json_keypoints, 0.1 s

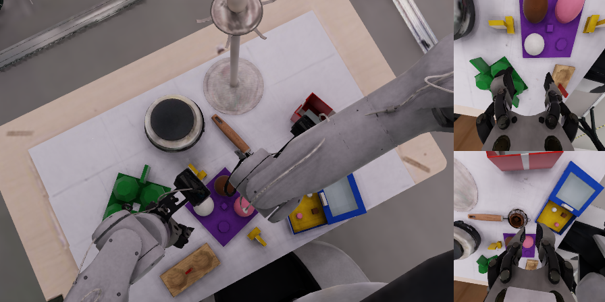R 279 -140 113, 8 -30 -95, -95 -30 1, 20. L 298 101 78, 8 -29 -95, -96 -28 0, 59. Camera 230 20 1024, 16 -8 -98, -46 -89 0
{"right": {"points": [269.1, -103.4, 226.8, 298.2, -133.8, 112.7, 259.6, -146.1, 113.3]}, "left": {"points": [288.5, 135.0, 192.3, 260.4, 89.7, 77.8, 336.3, 111.7, 77.8]}}

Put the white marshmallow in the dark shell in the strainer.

{"right": {"points": [253.0, -107.3, 221.9, 276.2, -144.9, 108.6, 236.7, -150.8, 109.5]}, "left": {"points": [288.6, 135.0, 192.5, 260.2, 89.5, 78.0, 336.7, 111.8, 77.9]}}
